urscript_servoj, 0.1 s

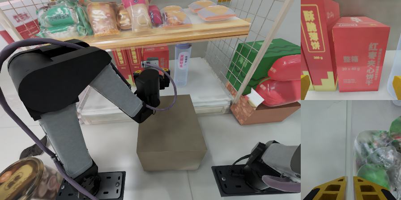R joints -50 57 36 -42 42 47, 58 -487 146, -28 -69 -67, -94 33 6, 5. L joints -44 105 37 68 -42 0, 388 29 178, 100 -4 0, -4 -100 -1, 94. Camera -94 20 481, 71 5 -70, -3 -100 -9
servoj([-0.8752, 0.9940, 0.6331, -0.7336, 0.7244, 0.8267]) # right
rq_move(242) # right
servoj([-0.7719, 1.8403, 0.6372, 1.1895, -0.7353, -0.0068]) # left
rq_move(1) # left

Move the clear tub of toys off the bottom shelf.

servoj([-1.0726, 1.1393, 0.5077, -0.4198, 0.7409, 0.6473]) # right
rq_move(255) # right
servoj([-0.9437, 2.0222, 0.9013, 1.0841, -0.9785, -0.0224]) # left
rq_move(0) # left
